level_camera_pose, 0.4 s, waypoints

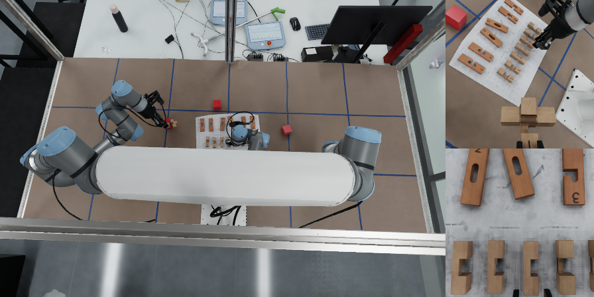R 73 1584 534, -1 99 11, 100 1 5, 29. L -308 1283 539, 44 88 -18, 45 -39 -80, 18. Camera 1635, -1 95 30, 100 1 0
R518896383499599511600501505029 L423821385544588482545461420018

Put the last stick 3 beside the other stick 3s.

R488880388459589520589544489028 L423821385544588482545461420000
